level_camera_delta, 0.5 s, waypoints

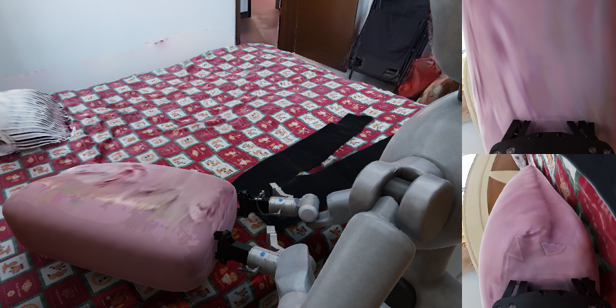R -4 806 895, -96 14 24, 7 96 -28, 29. L -59 746 675, -84 17 52, 1 96 -29, 21. Camera 880, 0 56 83, 100 0 0

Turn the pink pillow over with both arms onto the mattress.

R500501500500500500471 L500500500500500500479
